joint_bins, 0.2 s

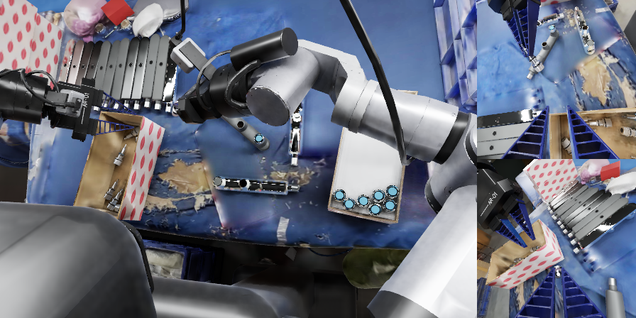R joints -63 -47 57 -104 -94 34 -88, 386 110 139, 16 89 -43, 80 -37 -47, 11. L joints -89 93 -99 -96 -27 -57 19, 354 220 138, -1 -70 -71, -97 19 -17, 27. Camera 143 -204 707, 21 30 -93, 6 -96 -29

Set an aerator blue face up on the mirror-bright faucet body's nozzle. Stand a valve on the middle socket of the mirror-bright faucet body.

128 128 128 128 128 128 128 0 120 124 129 133 111 115 135 66
